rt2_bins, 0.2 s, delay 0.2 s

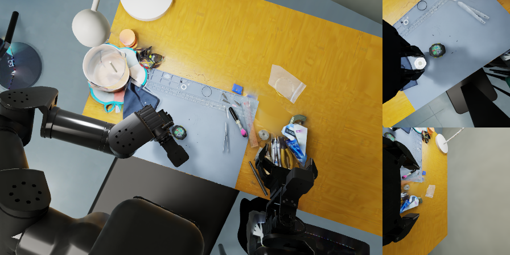R 364 -217 250, 82 14 -56, 15 -99 -3, 107. L 272 119 24, 1 0 -100, -89 46 0, 33. Camera 265 10 1281, 4 2 -100, 44 -90 0

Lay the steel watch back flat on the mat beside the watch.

0 128 128 128 128 128 128 0 128 128 125 128 128 128 188
